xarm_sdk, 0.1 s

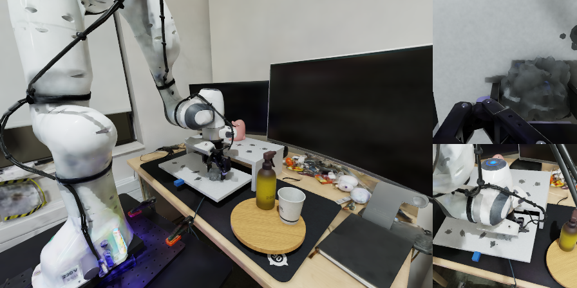R 413 -87 66, 2 2 -100, 18 98 2, 75. Camera -139 -500 449, 76 56 -33, 58 -81 -5
arm.set_servo_cartesian([413.1, -86.6, 66.4, 178.8, 0.9, 169.6])
arm.set_gripper_position(724)

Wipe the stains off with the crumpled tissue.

arm.set_servo_cartesian([399.1, -67.9, 55.2, 179.8, 0.2, 169.4])
arm.set_gripper_position(342)
